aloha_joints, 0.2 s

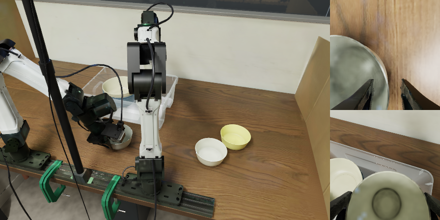R joints 18 97 91 -38 1 -1, 459 -107 268, 68 21 -70, 30 -95 0, 77. L joints -67 90 44 -21 -1 29, 140 -43 47, 19 -33 -92, -98 4 -22, 32. Camera -438 -412 728, 76 21 -62, 27 -96 1
[-1.168, 1.570, 0.772, -0.366, -0.023, 0.507, 0.35, 0.317, 1.695, 1.588, -0.655, 0.010, -0.015, 0.82]

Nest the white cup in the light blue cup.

[-1.168, 1.570, 0.772, -0.366, -0.023, 0.507, 0.35, 0.337, 1.671, 1.432, -0.556, 0.022, -0.005, 0.66]
